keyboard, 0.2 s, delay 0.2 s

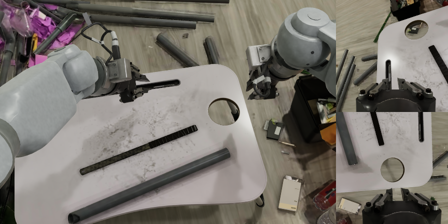R 192 870 533, -15 96 21, -16 -24 96, 19. L -50 896 573, 44 79 42, 15 40 -90, 19. Camera 981, 0 87 49, 100 0 0

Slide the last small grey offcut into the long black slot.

esc
